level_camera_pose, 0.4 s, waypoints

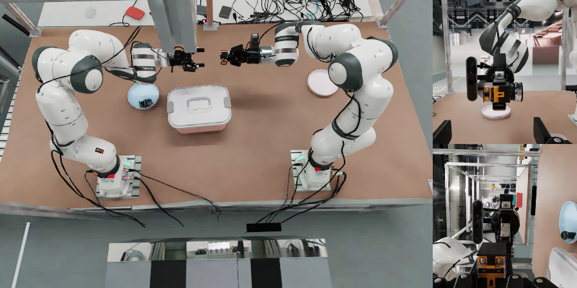R 39 946 790, -100 0 -3, 0 100 2, 29. L -55 958 794, 100 0 2, 2 0 -100, 89. Camera 1259, 0 94 33, 100 0 0
R510736448400500497500600502029 L486739448600500502502500400089

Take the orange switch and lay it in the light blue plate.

R505740450400500498500600499000
